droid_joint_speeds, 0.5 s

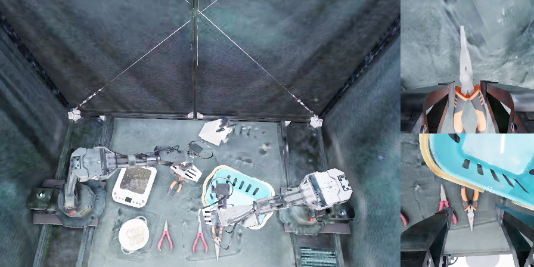R joints 15 5 7 -10 81 108, -63 -106 161, 18 -1 -98, 0 -100 1, 52. L joints 16 25 -1 0 68 -45, 113 46 62, -2 5 -100, -50 -86 -3, 33. Camera -241 -26 1255, 43 0 -90, 3 -100 1

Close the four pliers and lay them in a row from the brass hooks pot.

[-0.30, -0.44, 0.76, -0.03, -0.37, -0.23, 0.00, 0.00, 0.00, 0.00, 0.00, -0.01, 0.00, 1.00]
